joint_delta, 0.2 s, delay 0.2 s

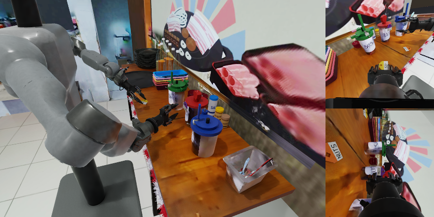R joints 4 33 -92 104 -7 -27 51, 544 -111 139, 87 49 1, -1 1 100, 57. L joints 53 -17 13 -123 -50 26 -8, 416 169 63, 62 -44 -65, -66 -74 -13, 47. Camera 266 -771 590, 25 81 -53, 96 -29 -1

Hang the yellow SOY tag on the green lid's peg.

R500500500500500500500501 L505478561491756452418455
